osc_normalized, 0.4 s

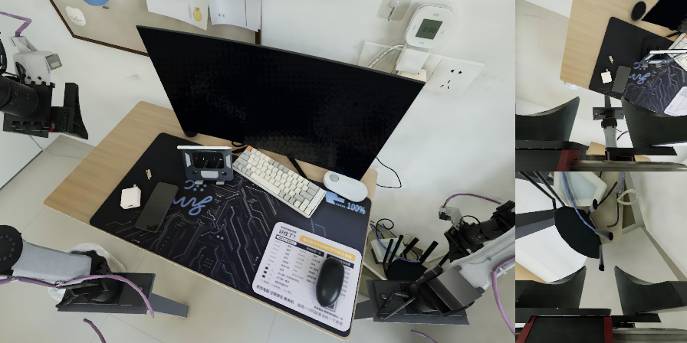R 175 -681 -182, 2 28 -96, 59 -78 -21, 59. L 275 441 312, 50 1 -87, -1 -100 -2, 87. Camera -84 -5 719, 54 3 -84, 3 -100 -1

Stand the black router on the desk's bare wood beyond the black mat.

[-0.041, -0.002, -0.205, 0.006, 0.014, 0.039, -0.33, 0.000, 0.000, 0.000, 0.000, 0.000, 0.000, -1.00]
